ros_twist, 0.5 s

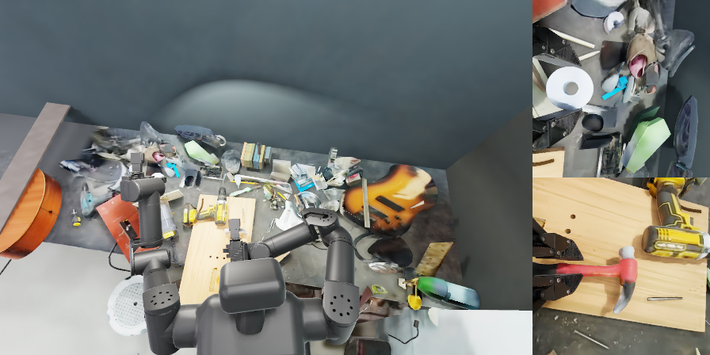R 278 98 77, 25 18 -95, 8 -98 -17, 20. L 583 450 187, 53 -2 -85, -3 -100 1, 63. Camera 32 -40 1308, 44 -1 -90, -3 -100 0

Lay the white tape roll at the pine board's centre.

right_twist: {linear: {x: 0.000, y: 0.000, z: -0.043}, angular: {x: 0.00, y: 0.00, z: 0.00}}
right_gripper: {position: 0.000}
left_twist: {linear: {x: -0.038, y: -0.037, z: 0.020}, angular: {x: -0.02, y: -0.06, z: -0.29}}
left_gripper: {position: 0.042}
